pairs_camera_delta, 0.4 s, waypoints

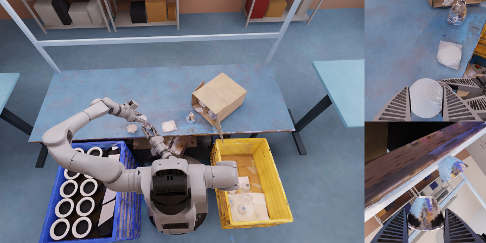R -259 45 1420, -55 -70 45, -69 7 -72, 68. L -288 -24 1366, 42 19 89, 55 73 -42, 59. Camera 1318, 0 -50 -87

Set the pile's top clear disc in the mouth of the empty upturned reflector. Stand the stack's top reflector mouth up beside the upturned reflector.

R: position x=-18 y=+7 z=+9 rotation rx=+8.7 ry=+10.9 rz=-10.3 grip=-5 | L: position x=-4 y=+20 z=+12 rotation rx=-0.2 ry=+0.0 rz=+0.1 grip=-4
